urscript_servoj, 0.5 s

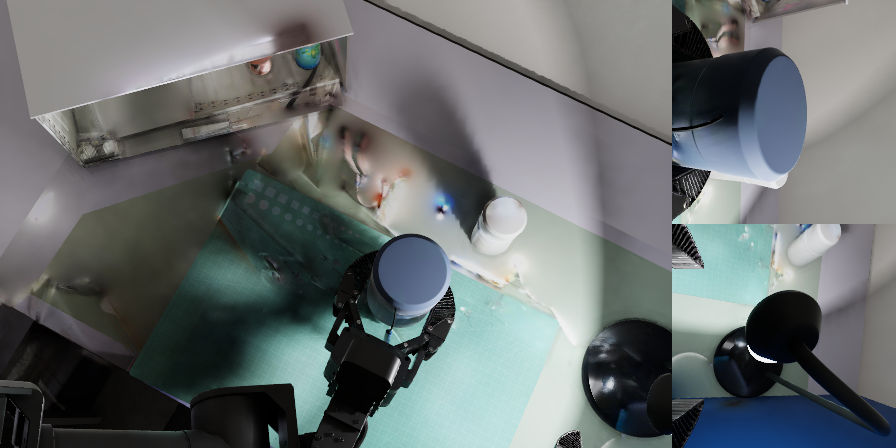R joints 37 -10 -7 -158 -15 82 -4, 260 -243 193, 54 4 -84, 11 -99 3, 105. L joints 2 15 -64 -77 20 -19 59, 344 21 86, 94 4 -34, 3 -100 -1, 77. Camera 164 22 941, 22 12 -97, 47 -88 0
servoj([0.6477, -0.1759, -0.1176, -2.7545, -0.2682, 1.4334, -0.0611]) # right
rq_move(0) # right
servoj([0.0320, 0.2600, -1.1118, -1.3483, 0.3444, -0.3316, 1.0210]) # left
rq_move(69) # left

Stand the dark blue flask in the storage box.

servoj([0.0818, 0.2942, -1.0371, -1.3773, 0.3638, -0.3965, 1.1297]) # left
rq_move(170) # left
